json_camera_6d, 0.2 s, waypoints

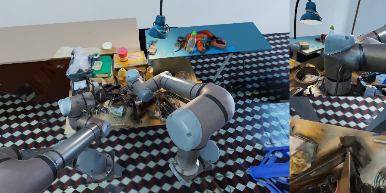R -52 71 1056, 5 62 79, -96 25 -13, 45. L -125 -39 842, 80 -29 53, 58 60 -55, 64. Camera 1006, -1 -50 -86
{"right": {"position": [-0.052, 0.071, 1.056], "rotation": [0.277, 0.747, -0.604, -0.959, 0.249, -0.133], "gripper": 0.045}, "left": {"position": [-0.125, -0.039, 0.842], "rotation": [0.161, -0.744, -0.648, 0.577, 0.604, -0.550], "gripper": 0.064}}

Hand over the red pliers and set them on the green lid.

{"right": {"position": [-0.052, 0.073, 1.059], "rotation": [0.277, 0.747, -0.604, -0.959, 0.249, -0.132], "gripper": 0.046}, "left": {"position": [-0.125, -0.039, 0.842], "rotation": [0.161, -0.744, -0.648, 0.577, 0.604, -0.550], "gripper": 0.064}}
